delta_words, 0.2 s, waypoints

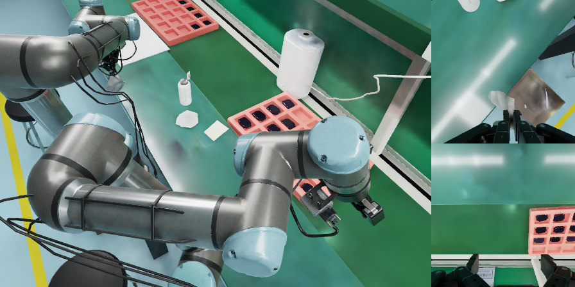R 294 594 331, 42 88 22, -49 2 87, 87. L -429 827 1052, 0 100 0, -32 0 -95, 9. Camera 1011, 0 78 63, 100 0 0

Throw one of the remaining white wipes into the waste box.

R open 1 L left 88 down 49 near 55 tipaway 0 close 8
